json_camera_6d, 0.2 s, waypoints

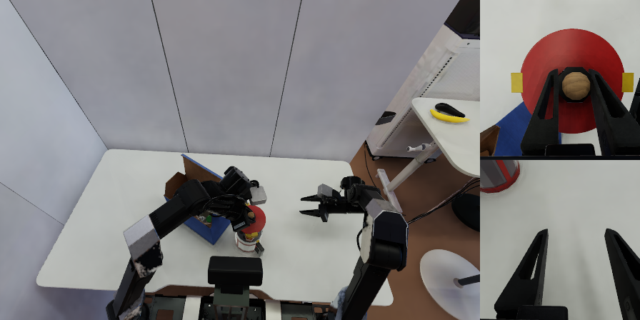R 236 168 830, -85 12 51, 27 -74 62, 50. L 34 173 688, 57 40 72, 23 77 -60, 28. Camera 853, 3 -62 -78
{"right": {"position": [0.236, 0.168, 0.830], "rotation": [-0.451, -0.660, -0.600, 0.268, -0.742, 0.615], "gripper": 0.050}, "left": {"position": [0.034, 0.173, 0.688], "rotation": [0.790, -0.505, -0.346, 0.226, 0.766, -0.601], "gripper": 0.028}}

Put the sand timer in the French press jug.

{"right": {"position": [0.272, 0.160, 0.838], "rotation": [-0.429, -0.703, -0.568, 0.390, -0.711, 0.585], "gripper": 0.050}, "left": {"position": [0.033, 0.173, 0.688], "rotation": [0.791, -0.506, -0.344, 0.228, 0.766, -0.601], "gripper": 0.021}}
